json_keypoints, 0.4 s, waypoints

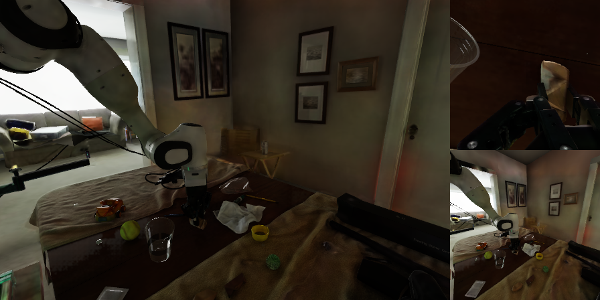R 577 121 45, 2 0 -100, 97 23 2, 25. Camera 203 -467 487, 63 73 -26, 76 -65 -2
{"arm": {"points": [574.7, 120.2, 164.5, 555.4, 115.5, 44.0, 599.5, 126.0, 45.1]}}

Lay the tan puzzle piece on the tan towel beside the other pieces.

{"arm": {"points": [551.5, 64.1, 201.3, 542.5, 59.0, 81.3, 560.3, 68.4, 81.3]}}
